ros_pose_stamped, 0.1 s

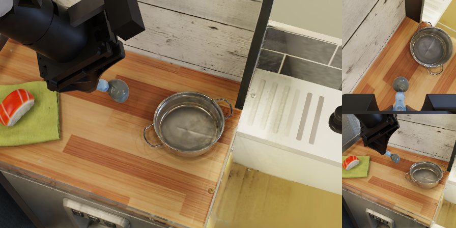R 316 49 77, 35 -37 -86, -83 -54 -11, 20. Camera 15 -171 596, 48 16 -86, 32 -95 0
pose: {position: {x: 0.3157, y: 0.0487, z: 0.0775}, orientation: {x: 0.841, y: -0.471, z: 0.254, w: 0.077}}
gripper: {position: 0.0202}

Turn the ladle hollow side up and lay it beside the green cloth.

pose: {position: {x: 0.3025, y: 0.0522, z: 0.0822}, orientation: {x: 0.833, y: -0.510, z: 0.199, w: 0.077}}
gripper: {position: 0.0151}
